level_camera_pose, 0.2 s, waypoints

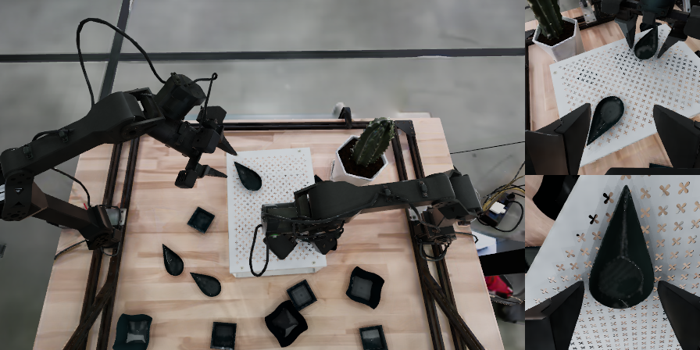R 80 744 184, -13 98 13, -74 -1 -68, 60. L -77 627 291, 70 69 -18, -31 8 -95, 50. Camera 914, 0 92 39, 100 0 0
R520686296487598513426499432060 L481657323570569482469508405050

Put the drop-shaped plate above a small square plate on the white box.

R520680296486598512426498432061 L481657323571569482469508405050
